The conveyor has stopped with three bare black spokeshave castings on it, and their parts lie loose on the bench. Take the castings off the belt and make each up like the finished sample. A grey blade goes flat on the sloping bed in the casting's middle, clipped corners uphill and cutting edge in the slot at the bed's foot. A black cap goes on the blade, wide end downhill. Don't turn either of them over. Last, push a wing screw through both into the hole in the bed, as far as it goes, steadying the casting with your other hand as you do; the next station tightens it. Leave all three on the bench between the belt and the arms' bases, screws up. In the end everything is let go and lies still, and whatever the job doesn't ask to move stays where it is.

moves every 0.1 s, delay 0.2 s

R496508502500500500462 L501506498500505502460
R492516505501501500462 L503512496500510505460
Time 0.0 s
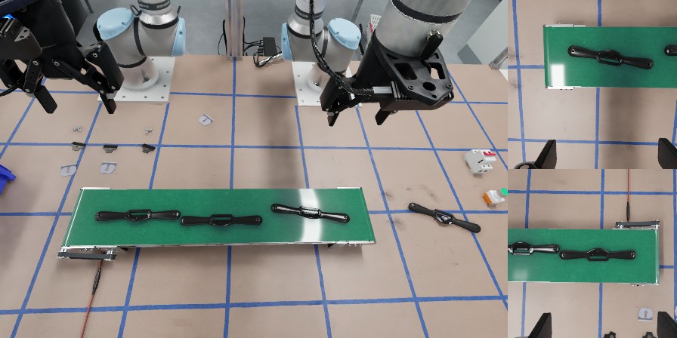C560 R434583319500599484400499496088 L549591326502600504400502495087

R482536511502501500462 L507528489500524511460
R474553517503502500490 L510542484499535517490
R465572523504503499470 L514557478497548523466
R459585527504503499484 L517568474494558527481
R455593530505504499500 L519575471489563530495
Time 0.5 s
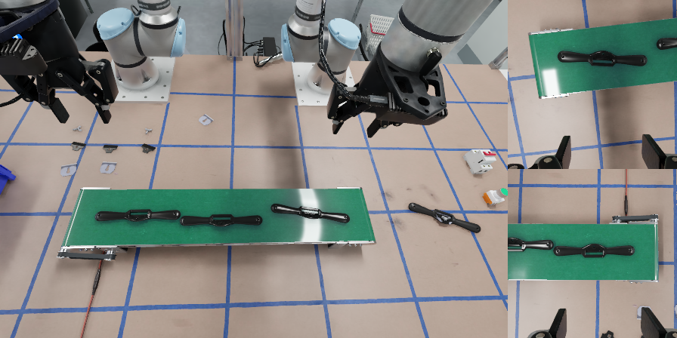C560 R431589320499599485400499496066 L550595325497600504400497507065

R453598532505504499500 L520579470485566532500
R452600533505504499500 L521581469480567534500
R452601533505504499500 L521583469476567535500
R452602533505504500500 L521583468471565535500
R452602534505504500500 L522584468467564536500
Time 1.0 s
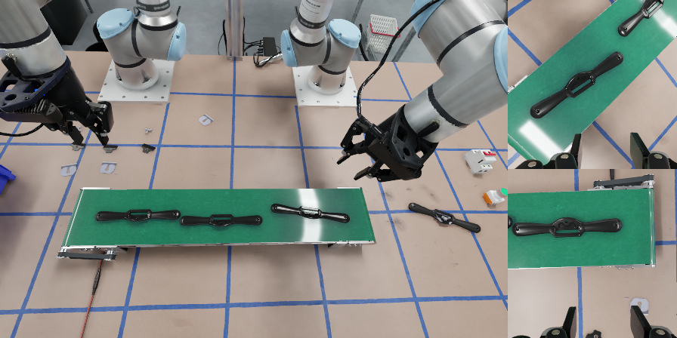C560 R417618329500600491400500500050 L555618316468595507432472568045

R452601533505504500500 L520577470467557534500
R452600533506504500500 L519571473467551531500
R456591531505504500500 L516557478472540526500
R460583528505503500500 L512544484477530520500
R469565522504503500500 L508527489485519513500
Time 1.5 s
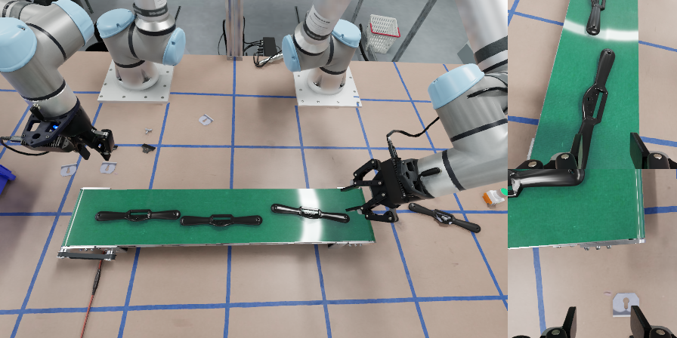C560 R403649338500600496400500505050 L561640308443582508490483598045

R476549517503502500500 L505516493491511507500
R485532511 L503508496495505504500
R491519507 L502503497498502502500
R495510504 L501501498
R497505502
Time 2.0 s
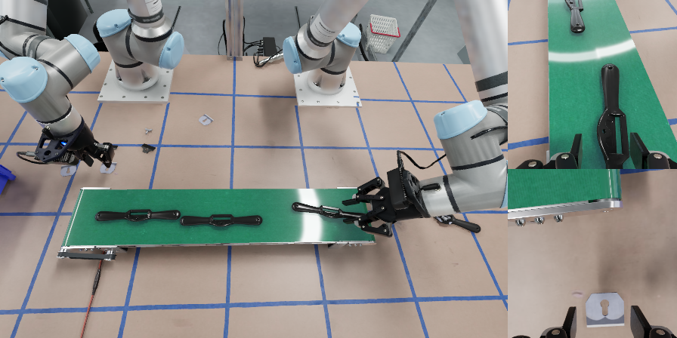C560 R394667345500600500400500507050 L563649305434574509512499599045

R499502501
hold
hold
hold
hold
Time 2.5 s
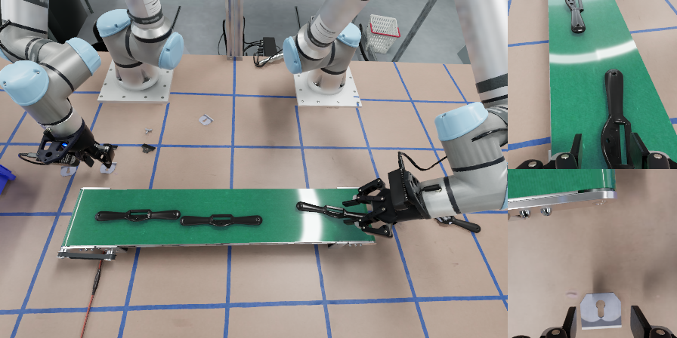C560 R393669345500600500400500508050 L563649304433574509513500599045

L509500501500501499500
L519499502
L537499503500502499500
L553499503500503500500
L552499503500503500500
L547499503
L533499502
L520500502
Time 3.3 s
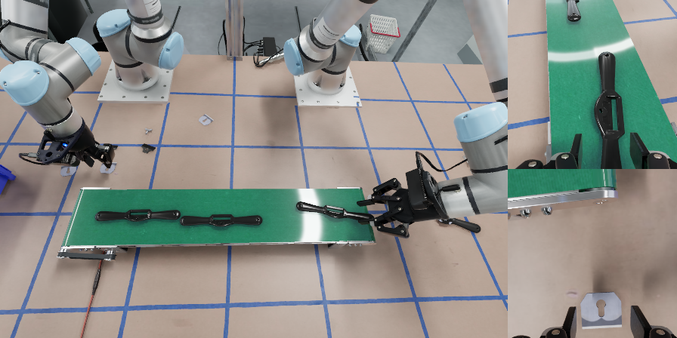C560 R393669346500600501400500508050 L574648305434574510514500599045

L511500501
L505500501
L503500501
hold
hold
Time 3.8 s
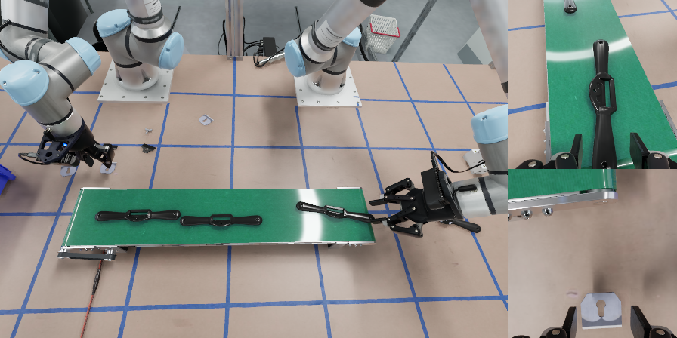C560 R393669345500600500400500507050 L580648305434574511515500599045

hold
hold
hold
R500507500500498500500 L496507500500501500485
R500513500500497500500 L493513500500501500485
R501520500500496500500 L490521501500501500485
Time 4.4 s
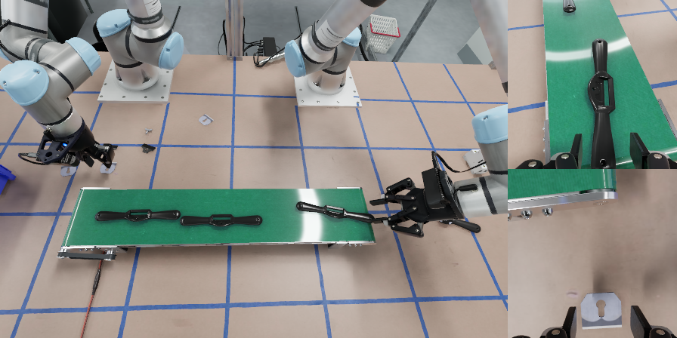C560 R393669345500600500400500507050 L581648305434574511516500599045

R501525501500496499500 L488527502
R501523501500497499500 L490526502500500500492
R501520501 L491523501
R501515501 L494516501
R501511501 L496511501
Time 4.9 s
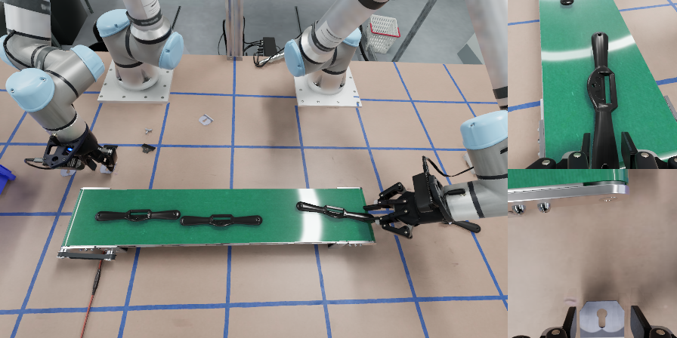C560 R393674345500600500400500504050 L579653305434574511516500599030

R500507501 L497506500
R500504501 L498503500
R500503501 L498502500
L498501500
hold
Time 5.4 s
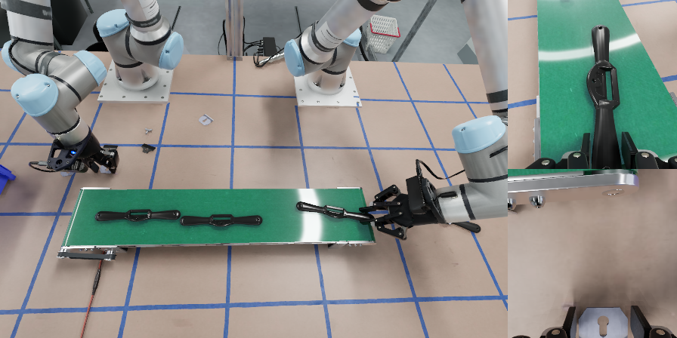C560 R393677345500600500400500503050 L578657305434574511516500599031

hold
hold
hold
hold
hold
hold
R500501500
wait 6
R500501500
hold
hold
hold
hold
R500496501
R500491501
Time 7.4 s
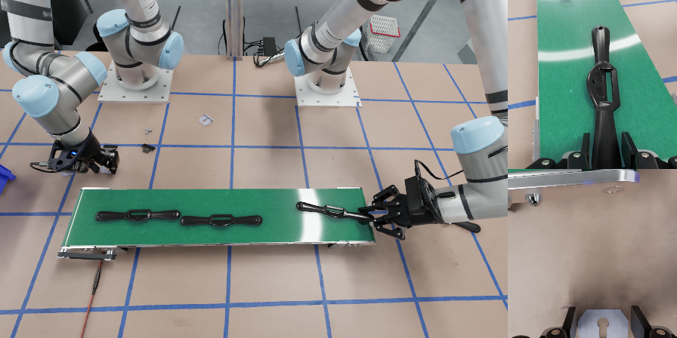C560 R393678345500600500400500503050 L577657306434574511516500599031

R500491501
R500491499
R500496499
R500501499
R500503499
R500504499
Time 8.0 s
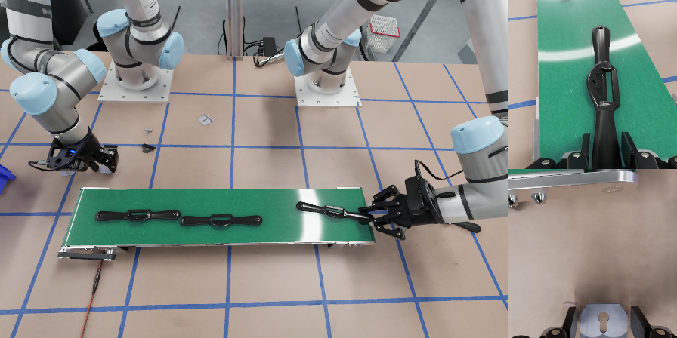C560 R393676346501600500400501503050 L577657306434574511516500599031

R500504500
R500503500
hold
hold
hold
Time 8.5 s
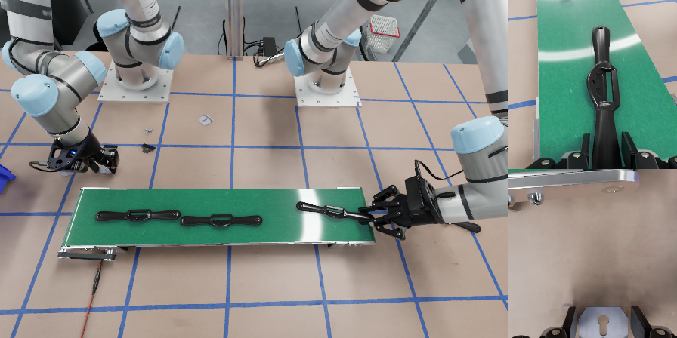C560 R393677345500600500400500503050 L577657306434574511516500599031

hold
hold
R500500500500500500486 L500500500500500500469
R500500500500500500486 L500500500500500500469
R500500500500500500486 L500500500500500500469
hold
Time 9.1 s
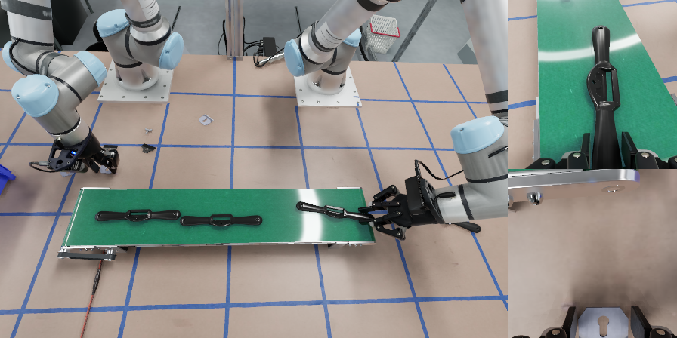C560 R393678345500600500400500503050 L577657306434574511516500599031

R500500500500500500493 L500500500500500500475
R500500500500500500493 L500500500500500500475
R501491500500500500460 L499492501500500500475
R502483501500500500460 L498484501
R519477507496500500460 L480478515500499500490
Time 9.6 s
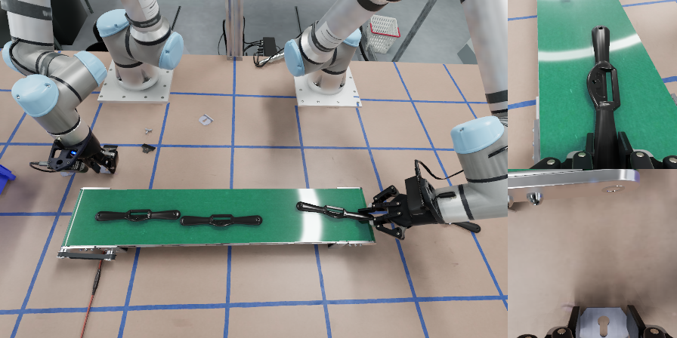C560 R393678345500600500400500503043 L577657306434574511516500599024

R535473512492499500490 L462475528500497500490
R554475519488499500490 L441478544500496500490
R567478524485498500490 L426483556500495500490
R575481527483498500490 L416493564500495500490
R579484529482498500490 L412502568500494500490
